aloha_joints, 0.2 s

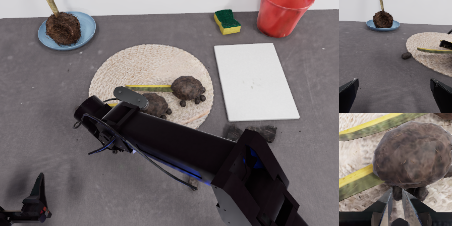R joints 53 145 120 -44 39 71, 424 72 23, 65 -15 -74, -39 -91 -15, 12. L joints -1 2 0 -11 2 -3, 235 294 113, 97 -5 -24, -4 -100 6, 92. Camera 75 -4 602, 53 -1 -84, -3 -100 0
[-0.010, 0.031, 0.000, -0.200, 0.044, -0.047, 1.00, 0.916, 2.524, 2.096, -0.766, 0.688, 1.234, 0.13]

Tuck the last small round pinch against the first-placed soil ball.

[-0.010, 0.031, 0.000, -0.200, 0.044, -0.047, 1.00, 0.917, 2.526, 2.098, -0.767, 0.694, 1.232, 0.10]
